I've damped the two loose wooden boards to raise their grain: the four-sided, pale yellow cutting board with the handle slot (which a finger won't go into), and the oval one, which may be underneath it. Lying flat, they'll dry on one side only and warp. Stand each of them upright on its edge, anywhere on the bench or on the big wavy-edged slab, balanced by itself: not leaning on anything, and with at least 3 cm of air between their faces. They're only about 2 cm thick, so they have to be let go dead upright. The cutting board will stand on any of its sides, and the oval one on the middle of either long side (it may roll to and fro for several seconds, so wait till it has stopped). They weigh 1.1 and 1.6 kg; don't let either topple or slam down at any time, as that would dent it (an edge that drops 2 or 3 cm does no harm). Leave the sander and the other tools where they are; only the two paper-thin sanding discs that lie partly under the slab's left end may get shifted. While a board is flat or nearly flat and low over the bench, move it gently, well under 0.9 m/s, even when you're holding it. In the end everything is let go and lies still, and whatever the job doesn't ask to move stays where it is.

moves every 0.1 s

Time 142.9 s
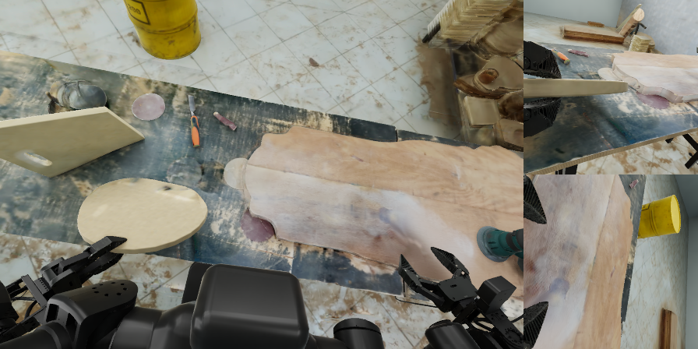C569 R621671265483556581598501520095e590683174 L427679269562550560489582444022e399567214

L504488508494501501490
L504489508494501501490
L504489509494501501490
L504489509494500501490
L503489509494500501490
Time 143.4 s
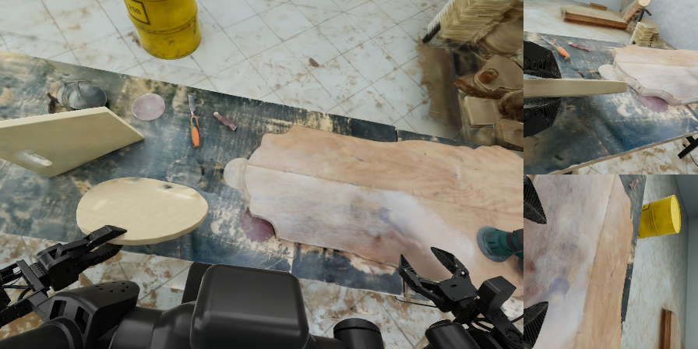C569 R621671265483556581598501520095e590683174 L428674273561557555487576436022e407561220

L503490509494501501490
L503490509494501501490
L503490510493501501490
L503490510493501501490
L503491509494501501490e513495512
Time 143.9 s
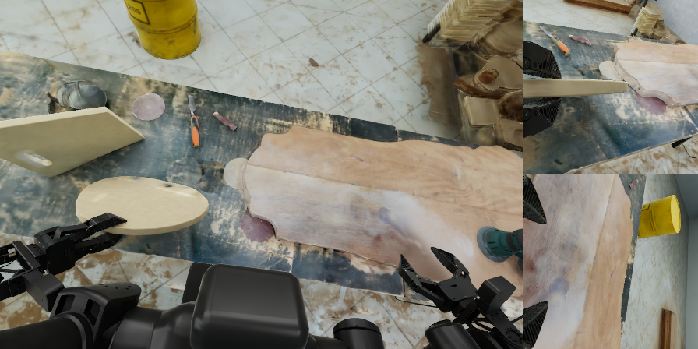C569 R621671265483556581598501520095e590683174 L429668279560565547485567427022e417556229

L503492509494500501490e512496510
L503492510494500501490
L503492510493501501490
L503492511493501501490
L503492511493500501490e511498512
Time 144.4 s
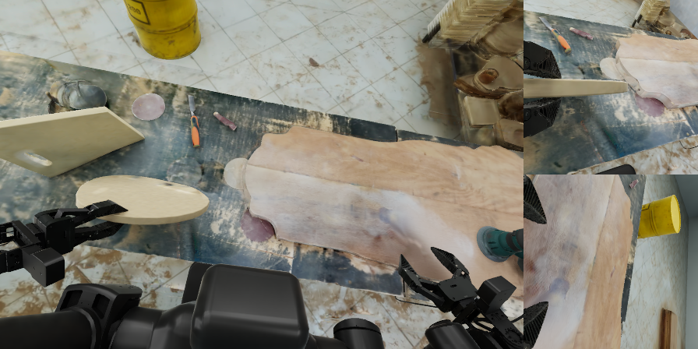C569 R621671265483556581598501520095e590683174 L430665284559570540484559421022e423554236

L504493511494500501490e509499509
L503493510494501501490
L503493511494501501490
L503494512494500501490
L503494512493500501490e509502514
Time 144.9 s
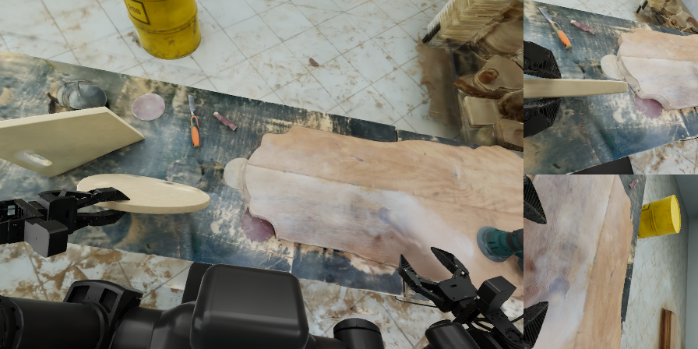C569 R621671265483556581598501520095e590683174 L432661291557576531483548414022e431555246

L503494512493500501490e507502512
L502495511494501501490
L502495512494501501490
L503495512493500501490
L503496512493500501490e510505516
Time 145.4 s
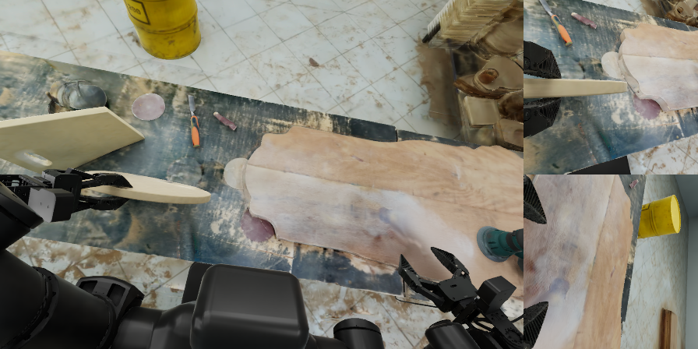C569 R621671265483556581598501520095e590683174 L433658297555580522482538409022e436557255

L502496512494500501490e508505513
L502497512494500501490
L503497512493500502490
L502497512493500502490e501500500
L502498511494500501490
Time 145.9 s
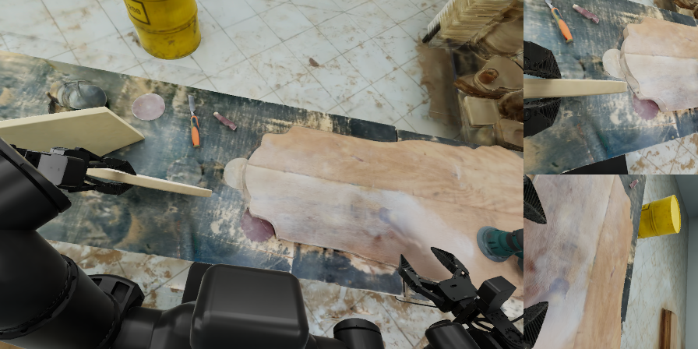C569 R621671265483556581598501520095e590683174 L435656304553583514481528406022e440559260

L502498511494500501490
L502498512494500501490
L502499511494500501490
L501500506496500500490e493498494
L501500506497500501490e491496491
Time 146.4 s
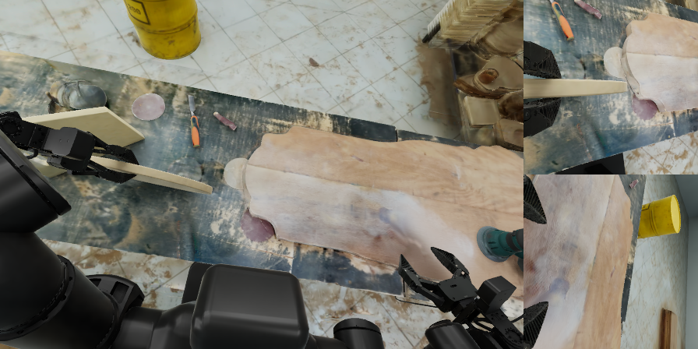C569 R621671265483556581598501520095e590683174 L436654310552585505480518404022e439559260

L502499508496500501490
L502500508496500501490
L501500507496500500490e487499494
L501500507496500500490e482497490
L502500506497500500490
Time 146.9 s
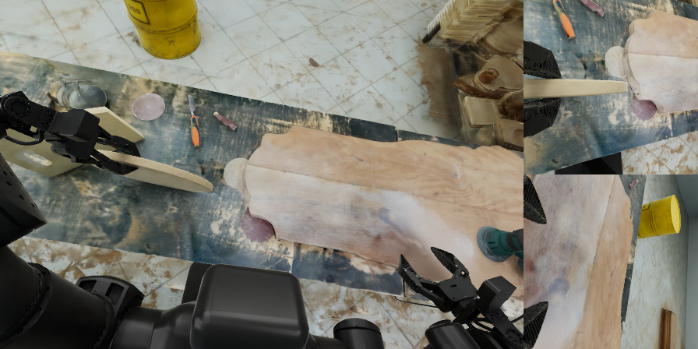C569 R621671265483556581598501520095e590683174 L437654314551586500481511403022e434558257

L502500504497501500490
L501500504e485499493
L501501504498500500490e481499490
L502500504498500500490
L502500504498500500490
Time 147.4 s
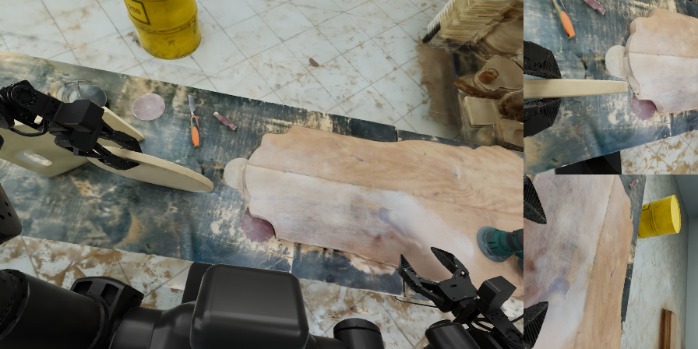C569 R621671265483556581598501520095e590683174 L437654317550587496480507402022e429558256

L501501503498500500490e486501495
L501501503498500500490e482501492
L502500502
L501501502498501500490
L501501502
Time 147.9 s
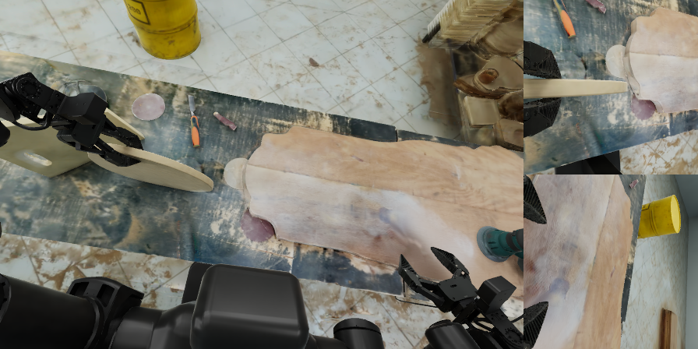C569 R621671265483556581598501520095e590683174 L438654318549587494480504402022e425559255

L501501501e486502495
L501501501499500500490e484502492
L501500501
L501501501499500500490
L501501502
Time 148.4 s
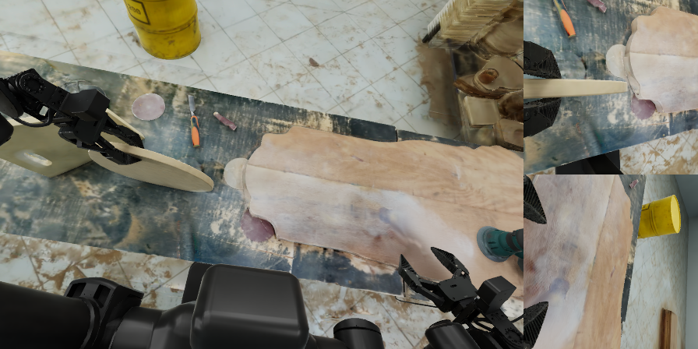C569 R621671265483556581598501520095e590683174 L438654319549587492480503402022e421560254

L500501502498500500490e490503499
L500501502e488504498
L501500501
L501500501499500500490
hold
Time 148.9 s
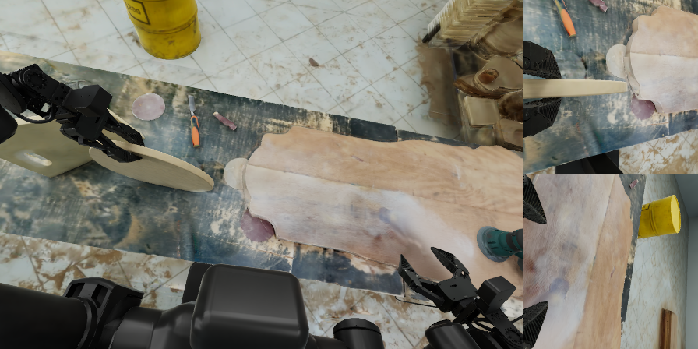C569 R621671265483556581598501520095e590683174 L438654320549587491480501402022e419561254

hold
Le494502499
Le494502499
hold
hold
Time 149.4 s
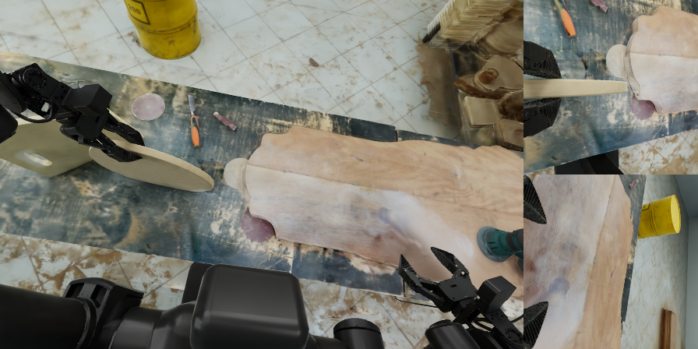C569 R621671265483556581598501520095e590683174 L438654321549587491480501402022e418561254

hold
L500500500499500500540
L500500500499500500540
L500500502500500500540
L499499502501500500522
L498494501500500500509
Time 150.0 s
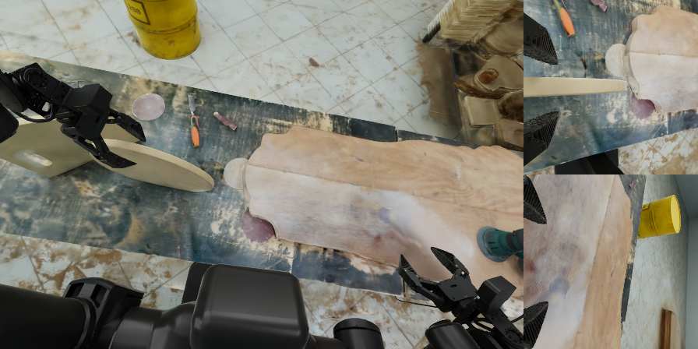C569 R621671265483556581598501520095e590683174 L438654320549587490480500402064e417561254

L496488501
L496485503e491500490
L496484502e489500489
L497483502
L497484502
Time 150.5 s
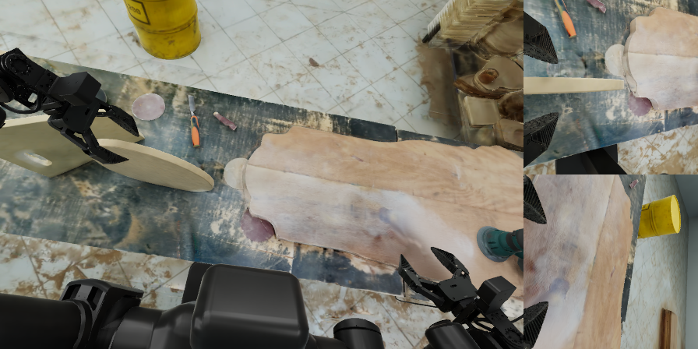C569 R621671265483556581598501520095e590683174 L436647321549587489480499402065e415561251

L497485502
L497486502
L496485502
L496484502
L496484502e494500493
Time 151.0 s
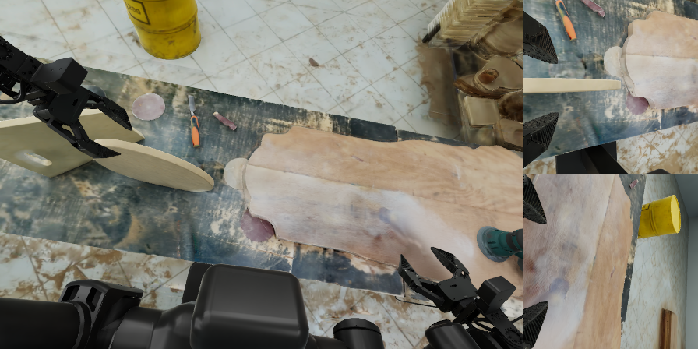C569 R621671265483556581598501520095e590683174 L434640321549587489480499402065e414561249

L497484502e494501493
L497484502
L497484502
L496485502
L496485502
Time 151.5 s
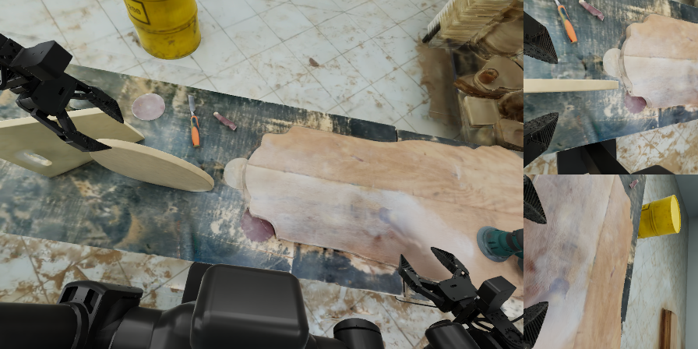C569 R621671265483556581598501520095e590683174 L432633321549587489480499402065e413561247

L498491502
L500496501
hold
hold
hold
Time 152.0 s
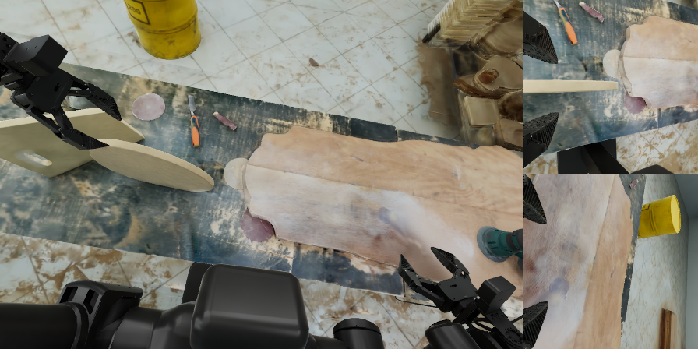C569 R621671265483556581598501520095e590683174 L432631322549587490480500402065e413561247

hold
hold
hold
hold
hold
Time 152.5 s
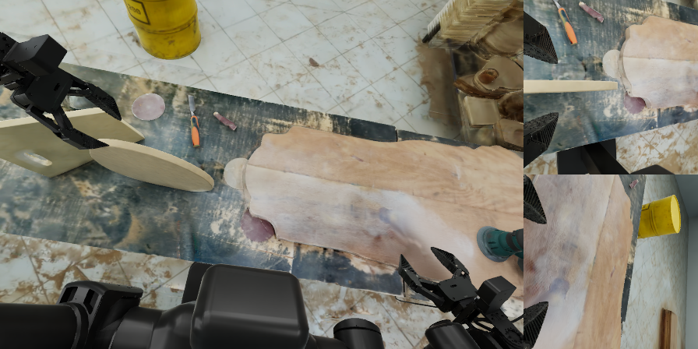C569 R621671265483556581598501520095e590683174 L432631322549587490480500402065e413561247

hold
hold
hold
hold
hold
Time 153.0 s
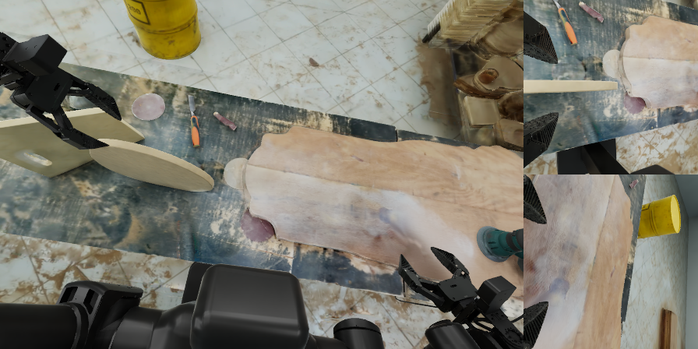C569 R621671265483556581598501520095e590683174 L432631322549587490480500402065e413561247

done
